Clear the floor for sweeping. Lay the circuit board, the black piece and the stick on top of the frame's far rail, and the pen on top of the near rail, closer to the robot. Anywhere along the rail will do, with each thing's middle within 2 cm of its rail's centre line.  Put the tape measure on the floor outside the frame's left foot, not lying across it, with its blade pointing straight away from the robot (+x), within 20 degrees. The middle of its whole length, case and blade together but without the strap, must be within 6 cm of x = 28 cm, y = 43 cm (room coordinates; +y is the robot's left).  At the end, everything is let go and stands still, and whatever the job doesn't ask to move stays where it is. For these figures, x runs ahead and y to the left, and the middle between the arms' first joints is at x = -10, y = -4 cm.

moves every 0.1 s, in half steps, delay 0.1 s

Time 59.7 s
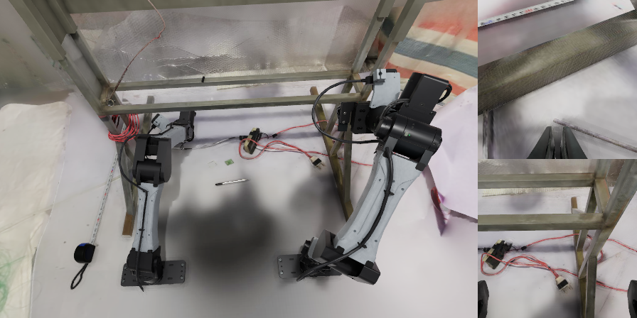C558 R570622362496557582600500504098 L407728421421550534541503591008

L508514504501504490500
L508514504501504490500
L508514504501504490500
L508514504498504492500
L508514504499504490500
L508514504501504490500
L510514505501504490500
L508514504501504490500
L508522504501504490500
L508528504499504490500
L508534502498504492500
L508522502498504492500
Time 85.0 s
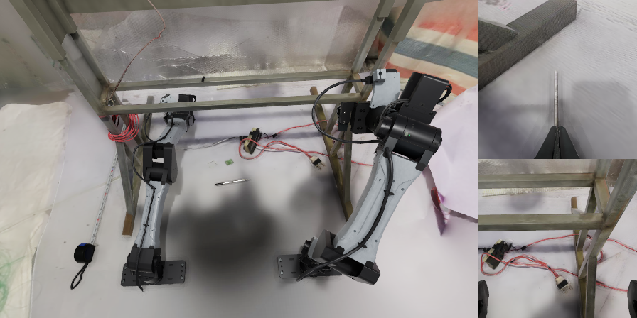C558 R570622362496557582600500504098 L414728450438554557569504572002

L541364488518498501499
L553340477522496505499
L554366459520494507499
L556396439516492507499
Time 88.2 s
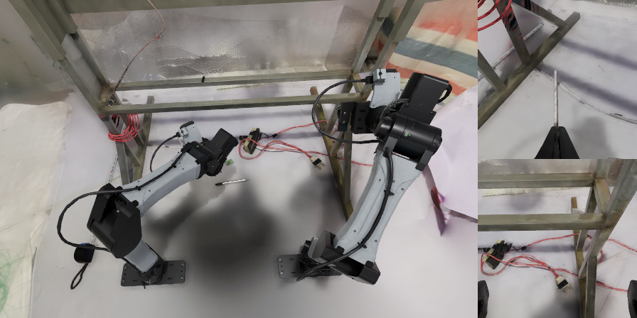C558 R570622362496557582600500504098 L451675371445548568581510558001

L505346442524514495499
L507330446524518493499
L508330458521522491499
L510338469517524489499
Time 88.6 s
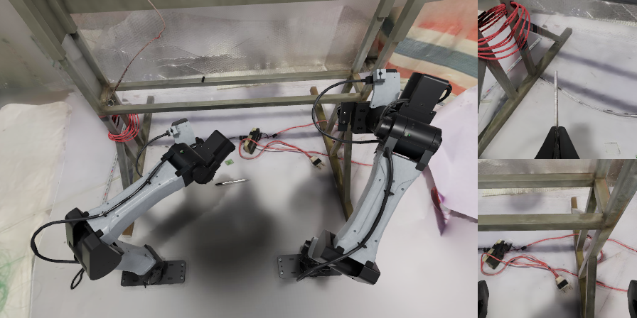C558 R570622362496557582600500504098 L451655360452546575586506551001

L514356507508524494499
L518374537502524500499
L522410565500520506499
L522450579495518510499
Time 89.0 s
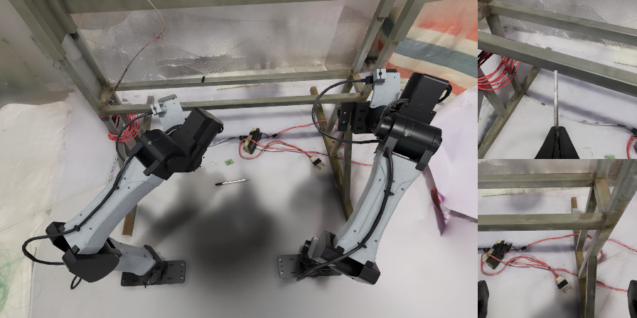C558 R570622362496557582600500504098 L453632361464545582591498541001

L525468586496518508499
L519472561498514506499
L514474563502512504499
L510474573504512502499
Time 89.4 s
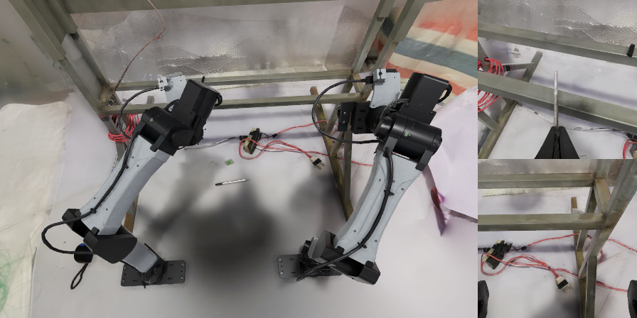C558 R570622362496557582600500504098 L456630373468549581594502535001

L507478587502510502499
L508484563500510502499
L506482564502510500499
L498476572504512498499
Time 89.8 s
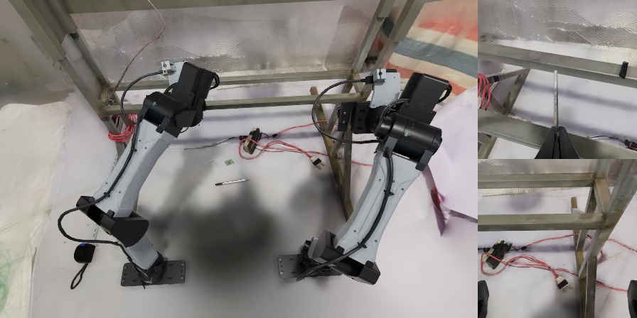C558 R570622362496557582600500504098 L456630385472552581595503531001

L489474584506510498499
L494480564506510500499
L493480552506512498499
L490472543506512498499
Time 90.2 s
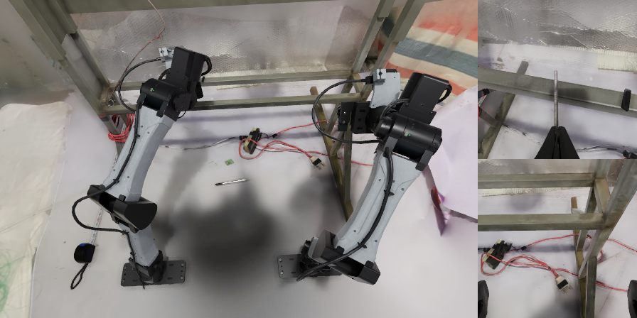C558 R570622362496557582600500504098 L454630396475553581596502528001

L482466543510510497499
L486472539508508498499
L494480530506508500499
L499488522504506500499
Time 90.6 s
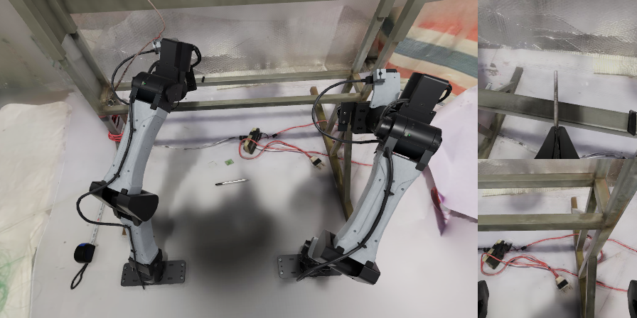C558 R570622362496557582600500504098 L451628402480553582597499524001

L499496516
L497498514504502502499
L497502514502500504499
L495508514
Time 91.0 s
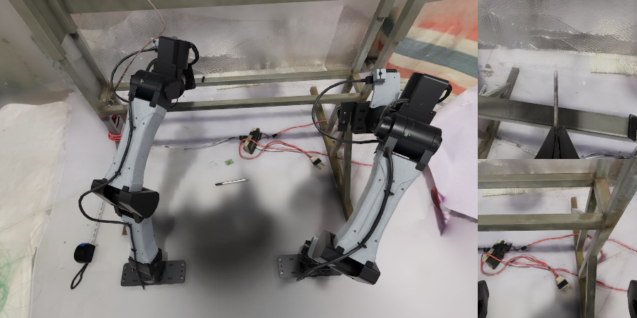C558 R570622362496557582600500504098 L451629403482554582598499522001

L495510514500500504499
L495510514
L497502512
L497500512
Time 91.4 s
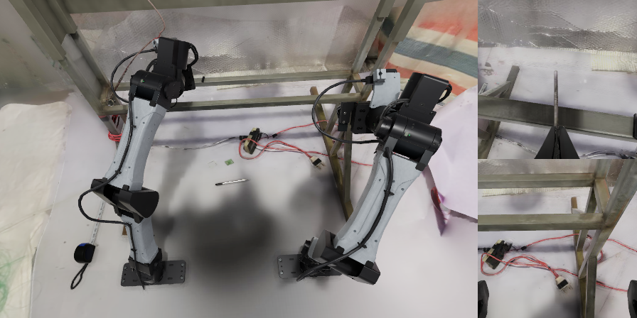C558 R570622362496557582600500504098 L450630404483556581598499521001

L497500510
L497500510
L497500510
L497498510
L497496510
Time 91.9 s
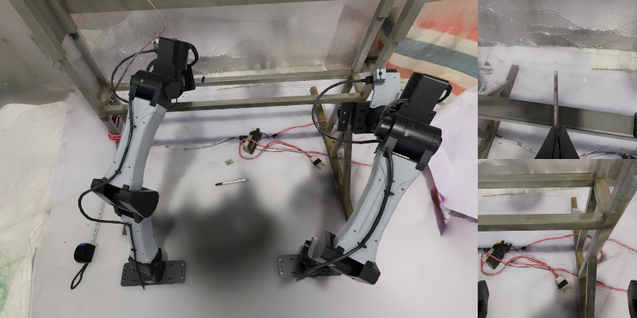C558 R570622362496557582600500504098 L450631404483556581598500521001

L497496510
L497496510
L497496510
L497496510
L497496510
L497496510
L497498510
L498500508
L496502504
L496500504
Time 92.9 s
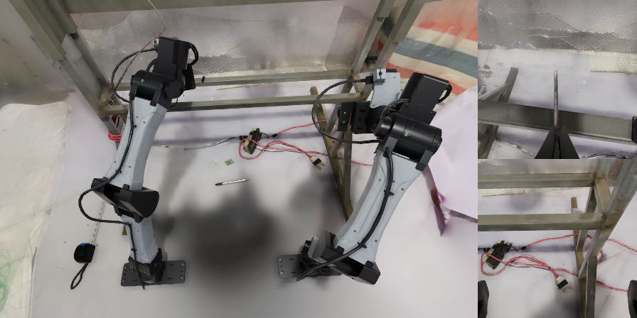C558 R570622362496557582600500504098 L451630404483555582598500520001

L496500502
L491516516500496506499
L489530525498494508499
L486538529493494510499
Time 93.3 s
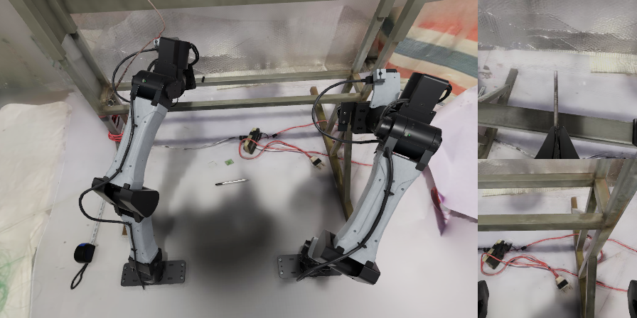C558 R570622362496557582600500504098 L450631406483555582598500521001

L487536525493494510499
L489526523500498504499
L489512519506500500499
L490506507
